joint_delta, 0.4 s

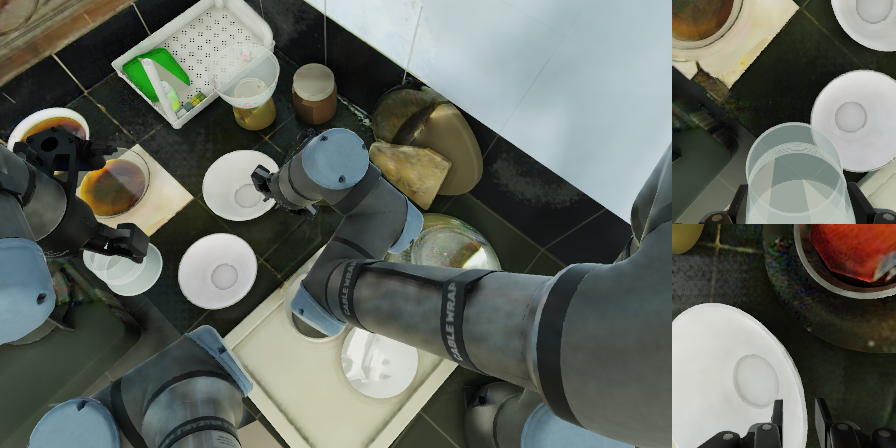R joints -32 -108 -127 -7 91 88, 407 108 58, 23 40 -89, -43 -78 -46, 26. L joints -56 -46 -132 -91 89 34, 244 304 218, 2 -1 -100, 0 -100 1, 67. Camera 74 -5 759, 38 -1 -93, 0 -100 1

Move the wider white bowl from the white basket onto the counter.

R500533492475502497499 L500500500500500500460
